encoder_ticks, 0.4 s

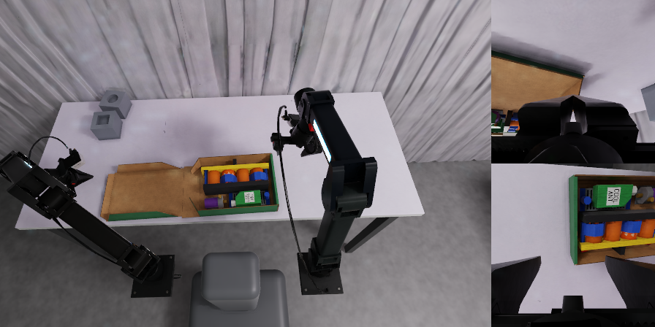R joints 5 103 89 -75 -12 4, 327 -180 221, 1 21 -98, -4 98 21, 80. L joints 55 149 124 -85 38 122, 331 537 78, 36 -59 -72, 86 52 1, 0. Camera -159 -43 1004, 50 1 -87, -1 -100 -2
2104,3218,3055,1198,1909,2091,80,2669,3745,3458,1084,2483,3431,0

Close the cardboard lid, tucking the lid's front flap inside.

2104,3218,3055,1198,1907,2091,80,2668,3749,3431,1112,2485,3427,0
